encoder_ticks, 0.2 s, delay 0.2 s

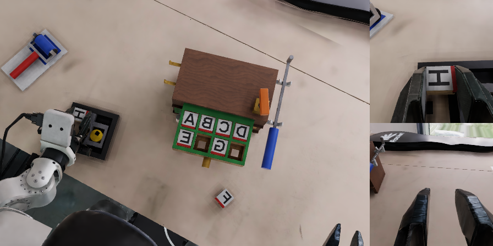R joints 47 -65 -18 -30 62 -19 1, 235 -267 140, 96 17 -20, 17 -99 0, 28. L joints 28 57 -20 -36 -48 -6 46, 198 237 22, 84 21 -50, 24 -97 -1, 27. Camera 146 -27 832, 17 10 -98, 50 -87 0
2583,1307,1848,1707,2757,1830,2060,28,2363,2691,1823,1642,1499,1984,2568,27

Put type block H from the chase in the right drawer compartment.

2583,1307,1848,1707,2757,1830,2060,28,2380,2719,1846,1598,1477,1996,2588,0
